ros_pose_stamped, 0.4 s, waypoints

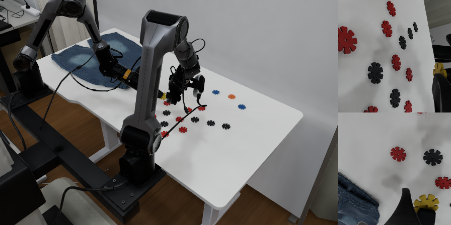R 324 -120 107, 12 48 -87, -78 -50 -38, 50. L 302 -77 96, 37 -83 -41, -19 -50 84, 1. Camera -344 -717 794, 56 51 -66, 67 -74 0
right_pose: {position: {x: 0.3241, y: -0.1199, z: 0.1071}, orientation: {x: -0.865, y: 0.434, z: 0.054, w: 0.247}}
right_gripper: {position: 0.0496}
left_pose: {position: {x: 0.3018, y: -0.0766, z: 0.0964}, orientation: {x: 0.840, y: 0.012, z: 0.211, w: 0.499}}
left_gripper: {position: 0.0015}

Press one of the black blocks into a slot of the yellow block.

right_pose: {position: {x: 0.3153, y: -0.1042, z: 0.0687}, orientation: {x: -0.870, y: 0.485, z: 0.065, w: 0.059}}
right_gripper: {position: 0.0499}
left_pose: {position: {x: 0.2780, y: -0.0408, z: 0.0982}, orientation: {x: 0.820, y: -0.184, z: 0.277, w: 0.466}}
left_gripper: {position: 0.0000}
